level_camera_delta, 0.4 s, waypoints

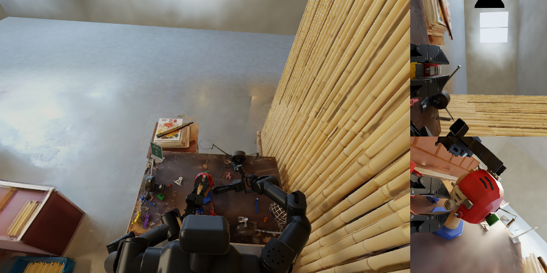R 89 1161 558, -94 34 -8, 19 70 69, 29. L 12 1032 576, 27 1 96, 96 0 -27, 23. Camera 1261, 2 75 66, 100 -2 0

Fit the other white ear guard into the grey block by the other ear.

R549480503500499501501 L487480452499500501501
